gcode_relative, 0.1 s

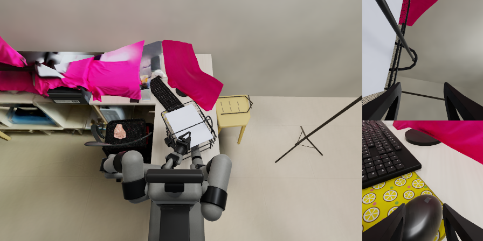R 592 -85 56, 93 13 -33, 13 -99 -1, 43. L 322 -67 335, 88 -45 -11, 16 6 99, 49. Camera -143 -11 1314, 50 -1 -87, 1 -100 1

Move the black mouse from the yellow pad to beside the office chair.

T1 G91 G1 X-0.2 Y-0.3 Z-3.7 A-0.1 B0.6 C0.3 S43.4
T2 G91 G1 X6.5 Y3.7 Z-4.4 A-0.4 B2.5 C2.8 S50.0
